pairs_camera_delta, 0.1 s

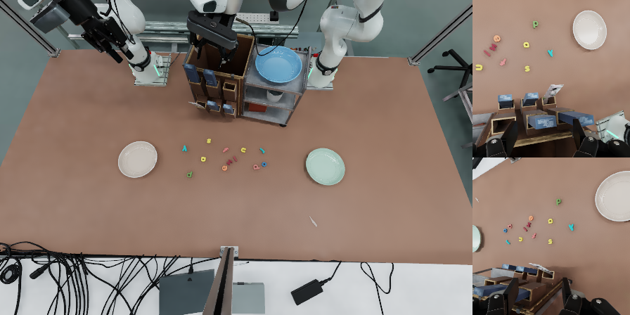R -355 -317 579, 38 50 78, -88 -6 47, 56. L -89 -319 604, -32 36 87, -92 -32 -21, 68. Camera 930, 1 -32 -95

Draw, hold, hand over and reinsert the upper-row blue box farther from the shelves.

R: position x=-11 y=+1 z=+8 rotation rx=+1.0 ry=-0.7 rz=-0.4 grip=+1 | L: position x=-36 y=-6 z=+5 rotation rx=+1.0 ry=+1.3 rz=-2.1 grip=-1
